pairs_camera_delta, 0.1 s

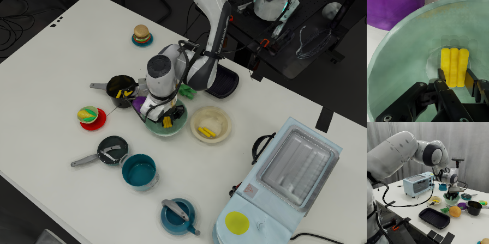R -63 2 1070, 1 46 89, 98 -17 8, 32. Camera 981, 1 -46 -89

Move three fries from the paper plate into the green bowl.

position x=-4 y=-1 z=-1 rotation rx=-0.3 ry=-1.1 rz=-1.0 grip=-32
